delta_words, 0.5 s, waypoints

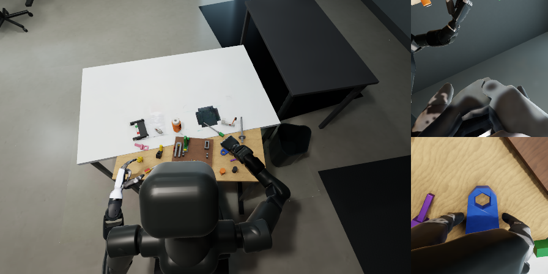R 142 1113 508, 2 100 -1, -67 2 74, 50, tips -22 99 166, -25 168 181, -27 98 112, -46 102 113, -63 103 107. L -307 950 334, 90 -22 38, -44 -33 84, 73, tips 47 93 160, 49 186 161, 42 111 102, 62 113 95, 77 117 89. Camera 1125, 1 88 47, 100 -2 0

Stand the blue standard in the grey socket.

R left 1 tipaway 0 close 50t500502499i500494500
